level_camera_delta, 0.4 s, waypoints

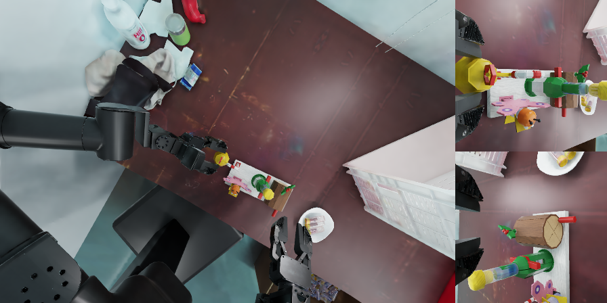R 183 559 -240, 28 78 56, -90 0 44, 35. L -28 678 -62, 66 69 -29, -42 2 -91, 46. Camera 778, 0 100 -5, 100 0 0

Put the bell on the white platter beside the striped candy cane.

R500500500500500500501 L510506496500500500490
